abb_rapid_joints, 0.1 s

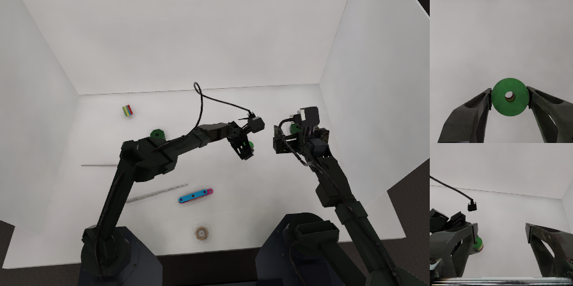R joints 4 -49 61 6 17 -9, 296 -265 294, 87 10 -48, 12 -99 2, 68. L joints -48 38 -7 -24 32 41, 355 -172 77, 15 -48 -87, -95 -31 1, 44. Camera -146 -17 960, 51 -3 -86, -8 -100 -1
T_ROB_R: MoveAbsJ [3.8,-49.5,61.1,5.9,16.6,-8.9], vmax, fine, tool0;
T_ROB_R: g_MoveTo 67.8;
T_ROB_L: MoveAbsJ [-47.9,38.1,-6.8,-23.7,32.3,40.6], vmax, fine, tool0;
T_ROB_L: g_MoveTo 44.0;

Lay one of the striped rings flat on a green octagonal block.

T_ROB_R: MoveAbsJ [-3.9,-34.1,54.6,11.8,18.3,-17.0], vmax, fine, tool0;
T_ROB_L: MoveAbsJ [-40.9,29.9,5.9,-26.4,27.2,42.7], vmax, fine, tool0;
T_ROB_L: g_MoveTo 31.7;
